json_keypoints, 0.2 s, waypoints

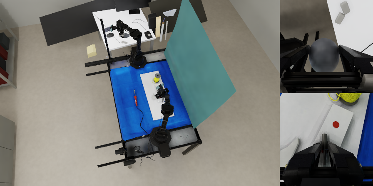R 122 4 50, -14 70 -70, 95 30 12, 10. L -114 771 178, 12 0 -99, 19 98 3, 56. Camera -306 -850 1864, 11 44 -89, 97 -24 0
{"right": {"points": [138.9, -80.4, 133.4, 108.2, -0.6, 47.9, 136.4, 8.4, 51.4]}, "left": {"points": [-129.1, 770.7, 297.1, -106.8, 808.0, 179.0, -121.4, 733.7, 177.1]}}

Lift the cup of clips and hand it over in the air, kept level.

{"right": {"points": [139.3, -81.6, 132.2, 104.0, -5.1, 44.4, 142.0, 7.5, 49.3]}, "left": {"points": [-135.0, 699.0, 325.1, -114.6, 712.2, 206.3, -124.1, 678.2, 206.2]}}
